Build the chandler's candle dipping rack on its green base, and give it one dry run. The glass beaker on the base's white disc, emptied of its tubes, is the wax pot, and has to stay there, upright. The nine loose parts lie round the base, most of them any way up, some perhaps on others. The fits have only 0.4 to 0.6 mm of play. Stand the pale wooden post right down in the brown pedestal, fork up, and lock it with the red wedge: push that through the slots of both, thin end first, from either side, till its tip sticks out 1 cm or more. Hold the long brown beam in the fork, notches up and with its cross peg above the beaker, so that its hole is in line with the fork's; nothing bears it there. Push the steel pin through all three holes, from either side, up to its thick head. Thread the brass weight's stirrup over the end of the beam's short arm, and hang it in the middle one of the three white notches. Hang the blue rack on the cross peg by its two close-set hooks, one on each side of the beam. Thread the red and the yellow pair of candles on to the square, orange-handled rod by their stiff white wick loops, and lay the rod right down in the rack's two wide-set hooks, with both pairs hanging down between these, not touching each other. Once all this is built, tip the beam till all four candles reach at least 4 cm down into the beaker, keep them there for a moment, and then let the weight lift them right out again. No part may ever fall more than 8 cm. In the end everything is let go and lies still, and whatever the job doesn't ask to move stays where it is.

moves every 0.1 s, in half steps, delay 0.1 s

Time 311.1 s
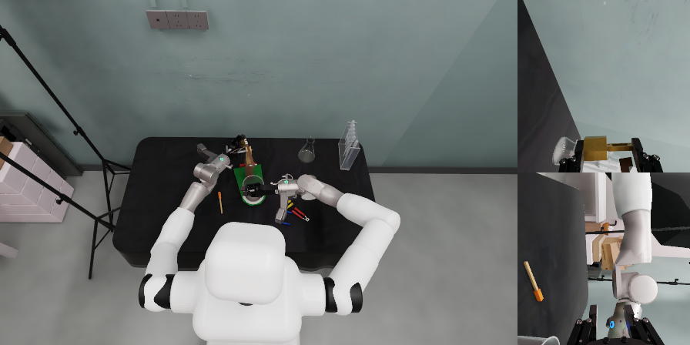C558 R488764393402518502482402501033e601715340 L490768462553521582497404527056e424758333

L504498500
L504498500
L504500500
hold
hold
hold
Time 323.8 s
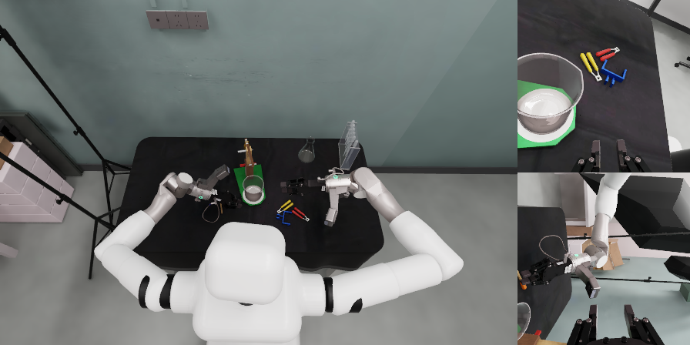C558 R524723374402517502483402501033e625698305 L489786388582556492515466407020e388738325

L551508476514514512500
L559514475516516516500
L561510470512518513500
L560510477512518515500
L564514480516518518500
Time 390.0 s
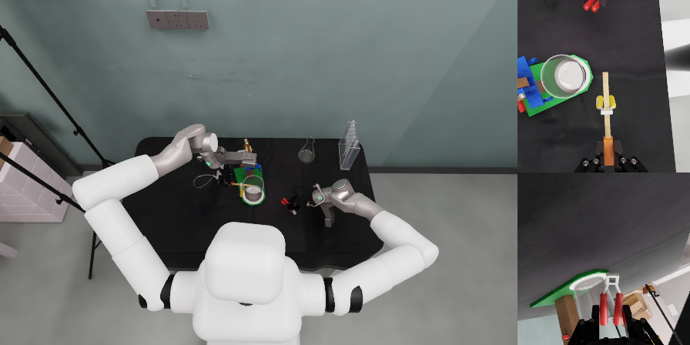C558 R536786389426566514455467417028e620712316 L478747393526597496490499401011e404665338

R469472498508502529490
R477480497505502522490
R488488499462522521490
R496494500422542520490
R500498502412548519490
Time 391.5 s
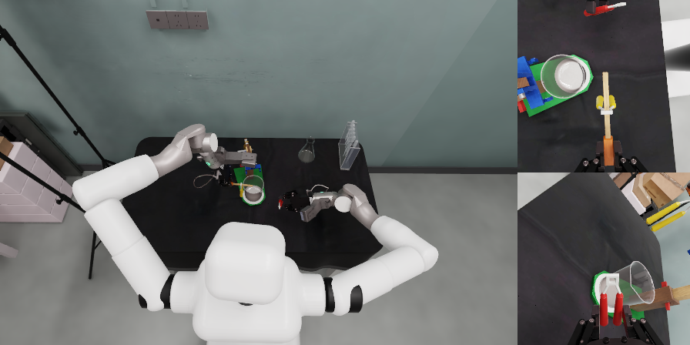C558 R528779389413546517480435574028e621713315 L478747393526597496490499401011e404665338

R500498498410548519490
R502498500409548517490
R500498498409546517490
R486486500452526520490
R476478501496508521490
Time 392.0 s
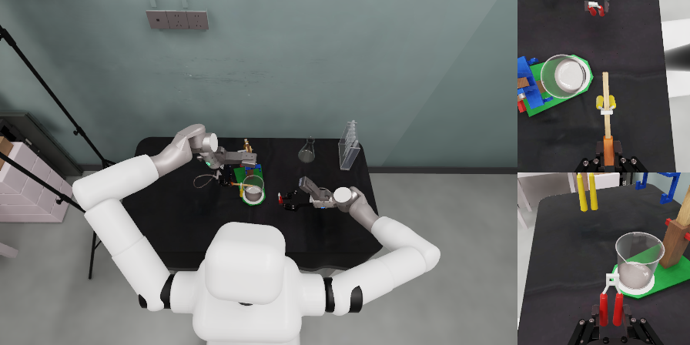C558 R528778389412545518524508597028e621713314 L478747393526597496490499401011e404665338

R464472498507506527490
R453466498508508533490
R447466496510510535490
R445468497510512533490
R441468495510516533490
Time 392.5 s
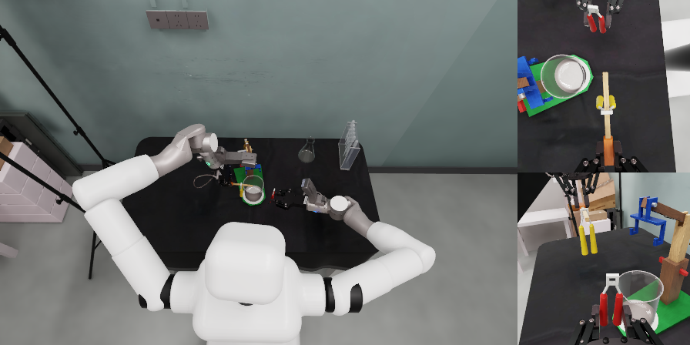C558 R518769390406518528530507595028e620717314 L478747393526597496490499401011e404665338

R437466496510518533490
R441474493507514523490
R451482494504510516490
R461482497503510512490
R469488498503508510490
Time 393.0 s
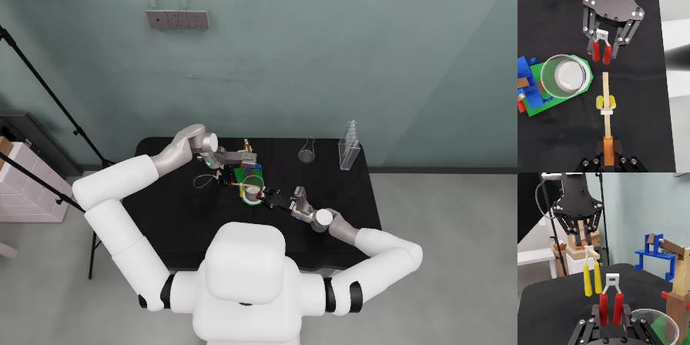C558 R506762391409496541540507591028e616724317 L478747393526597496490499401011e404665338

R478490499501504508490
R482494500
R484494502500502502490
R482496500
R482496500500502502490
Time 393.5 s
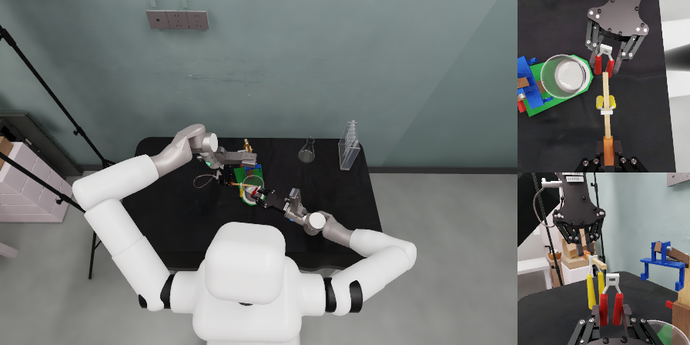C558 R500760391411490545544508589028e614727319 L478747393526597496490499401011e404665338

R484496500
R484496500500502502490
R490498501
R496498498
hold
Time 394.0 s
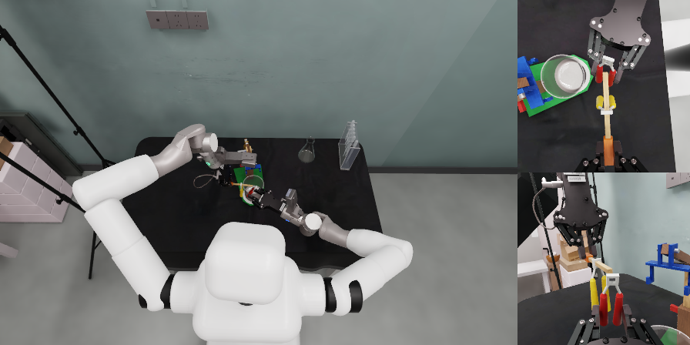C558 R497759391412489546545509589028e613729320 L478747393526597496490499401011e404665338

hold
hold
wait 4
R496500502
R492500503
R488498503
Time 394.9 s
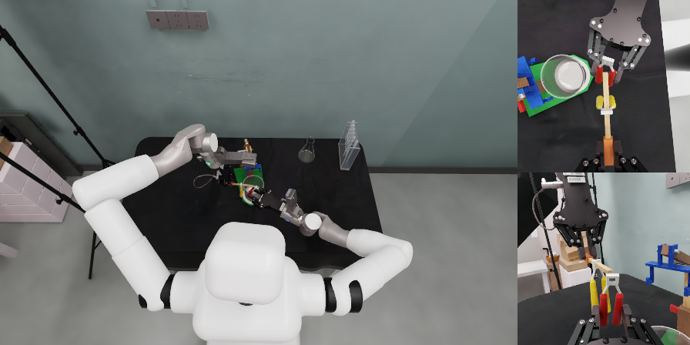C558 R497759391412489546545509589028e613729320 L478747393526597496490499401011e404665338

R489498505
R489498505502500502490
R491496505
R494496503
hold
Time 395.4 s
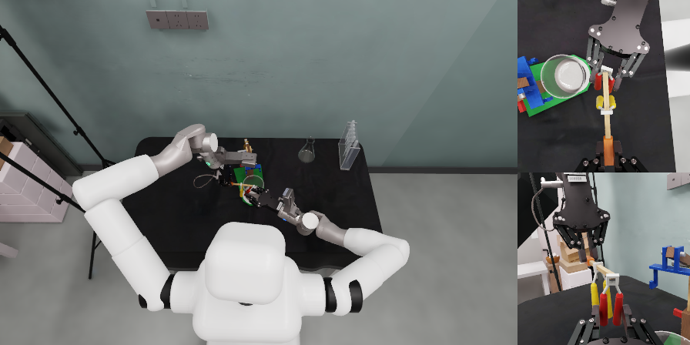C558 R494759392412488546545509589028e611730321 L478747393526597496490499401011e404665338

hold
R500498502
R502498504
R502496504
R502496502
R502496504
R504496503499492492490
R506498501500484484490
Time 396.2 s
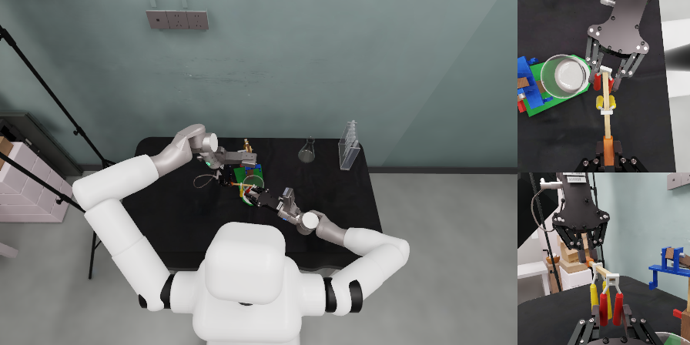C558 R494759392411489545544508589028e611729321 L478747393526597496490499401011e404665338

R508496503500484482490
R508496503500484484490
R510496503500484484490
R511496505500484484490
R511496505500484484490
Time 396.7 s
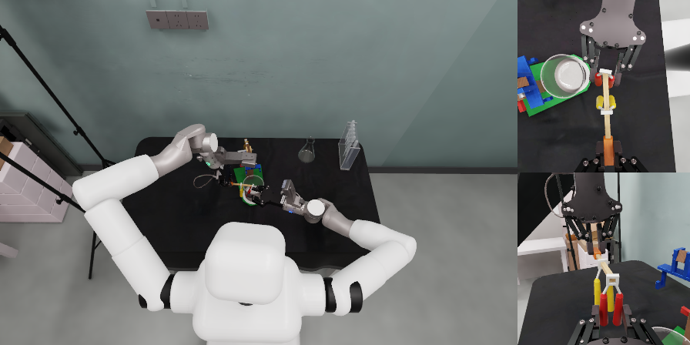C558 R495759391405504530530504595028e613723323 L478747393526597496490499401011e404665338

R509496505500484482490
R509496505500484482490
R509494505500484484490
R509494505500484484490
R509496505500484484490
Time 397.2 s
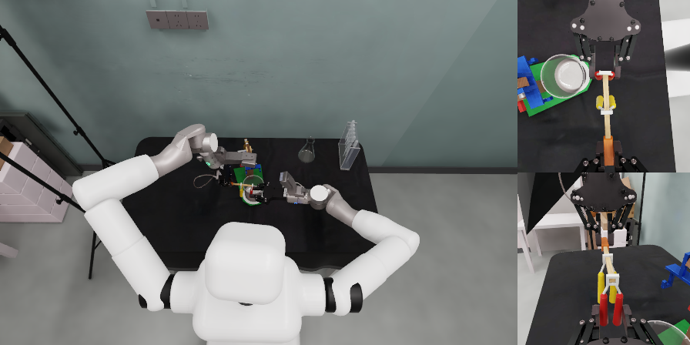C558 R497760390403520514515502599028e613718325 L478747393526597496490499401011e404665338

R502496504501492490490
R498498504
R494498501
R494500501
R496500500
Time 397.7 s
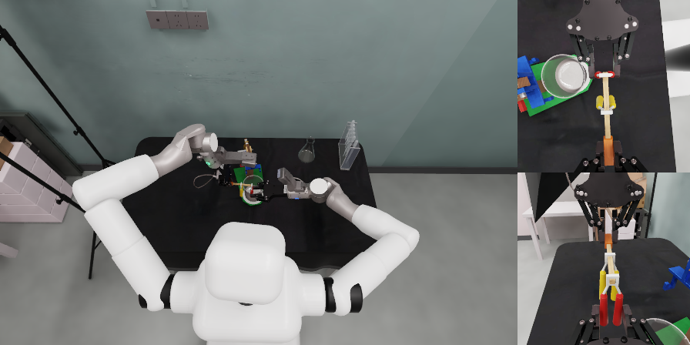C558 R497760391404525509510501599028e612716327 L478747393526597497490499401011e404665338

hold
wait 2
R492500501
R486500502
R490500501
R490500501500500498490
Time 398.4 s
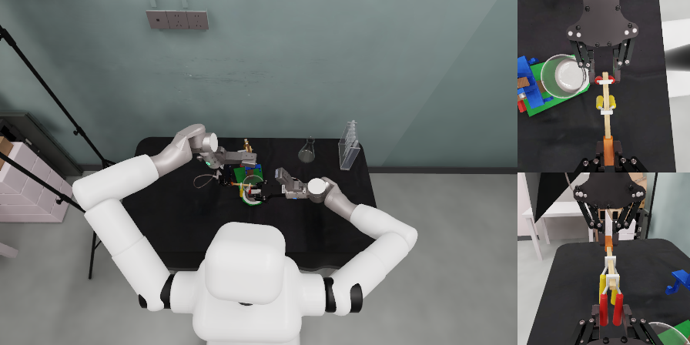C558 R495760391404525509510501599028e612716328 L478747393526597496490499401011e404665338

R488500503
R490500503502500498490
R492500503
R492500503
R494500503
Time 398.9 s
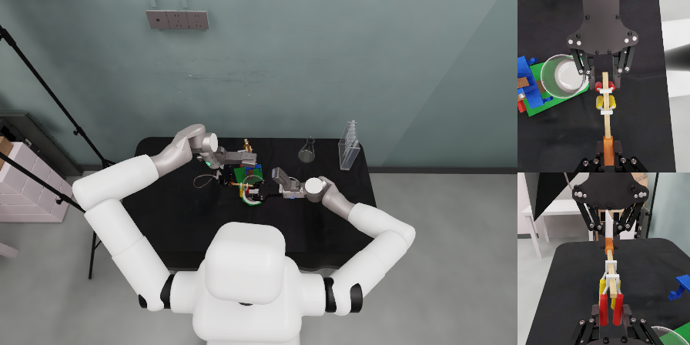C558 R493760391404527509510500600028e611716330 L478747393526597496490499401011e404665338

hold
hold
hold
R502500502500502500514
R502500502500502500511
R500500500500500500508
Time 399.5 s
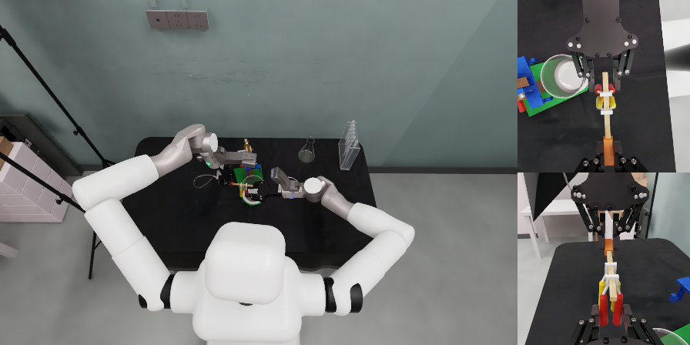C558 R492760391404527510510500599032e610716330 L478747393526597496490499401011e404665338

hold
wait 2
R514496496
R528492497
R547490490 L517510508500490498490
R558486483 L534520516500480496490
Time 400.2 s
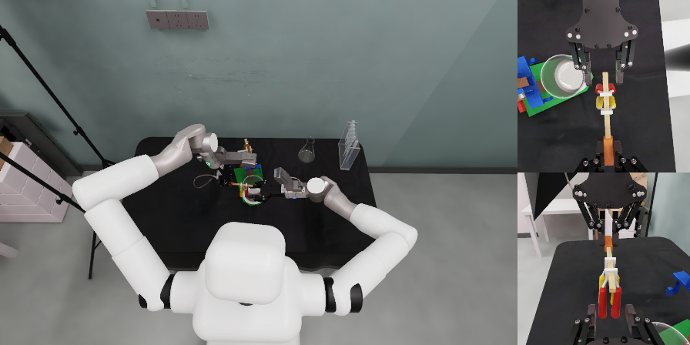C558 R496759390404527509510500599037e612716328 L479747393526596497491499400011e404665339

R553498469 L540526529500478496490
R538506463 L537524536500480496490
R525512461 L530522535500482496490
R522512467 L523518527500486496490
R512506480 L512510517500492498490
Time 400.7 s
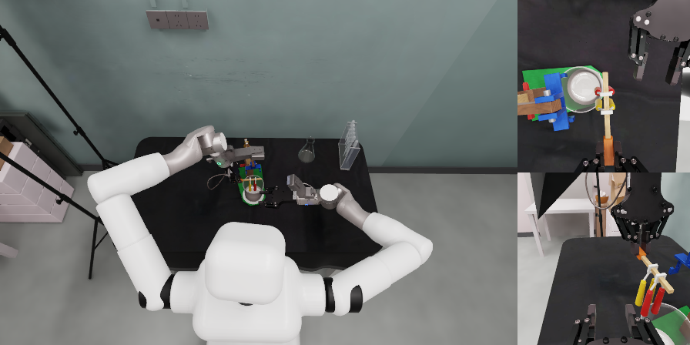C558 R507759383404527510510500599037e619713318 L487753400530595501509498400011e409669345

R508508483 L506504515
R506508479 L502502518500496500490
R506510481 L500502516
R504508483 L500502514
R504508485 L502502514500498500490
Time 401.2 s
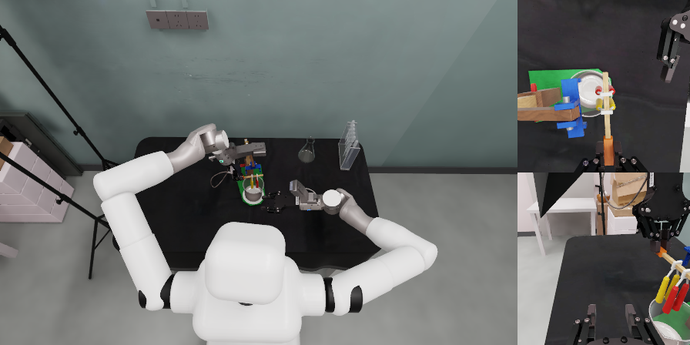C558 R508761379404527510510500599037e621713315 L489754404531595502512498401011e411671347

R504508485 L500504514
R504506485 L499504512500498500490
R503504488 L499502510
R501504494 L499502506
L498502502
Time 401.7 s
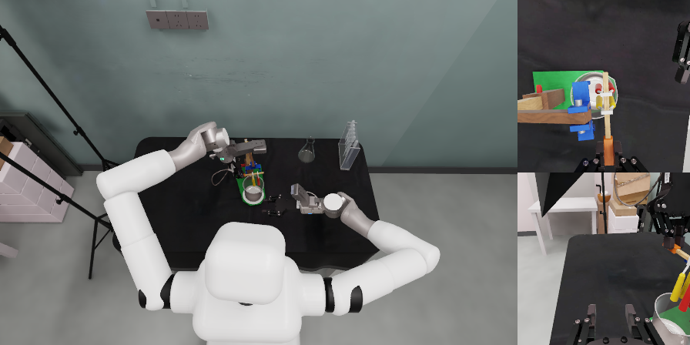C558 R509762376404527510510500599037e622713313 L489754406531595502513498401011e413671348

L496502502
L496502502
hold
hold
hold
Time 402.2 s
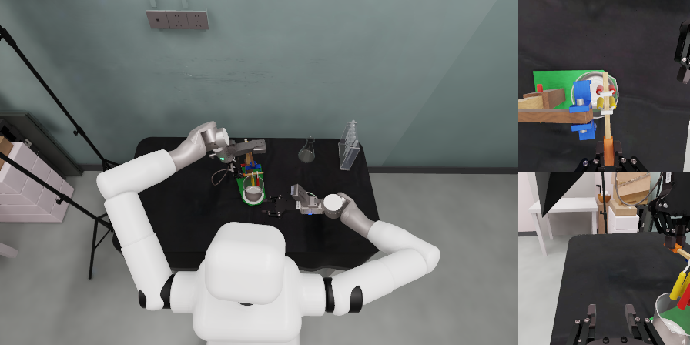C558 R509762376404527510510500599037e622713313 L489754407531595502514498401011e413671348

hold
hold
hold
hold
hold
hold
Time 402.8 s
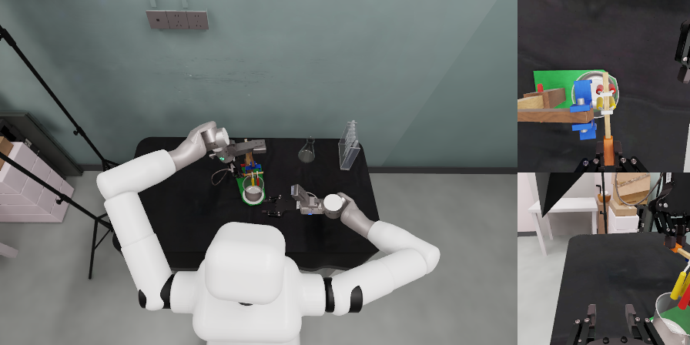C558 R509762376404527510510500599037e622713313 L489754407531595502514498401011e413671348

hold
hold
hold
hold
hold
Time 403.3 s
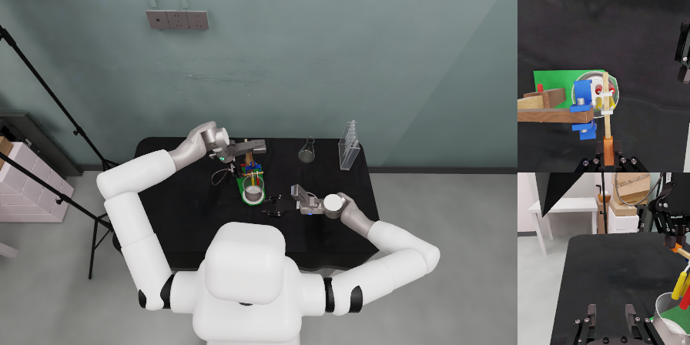C558 R509762376404527510510500599037e622713313 L489754407531595502514498401011e413671348

hold
hold
hold
hold
hold
hold
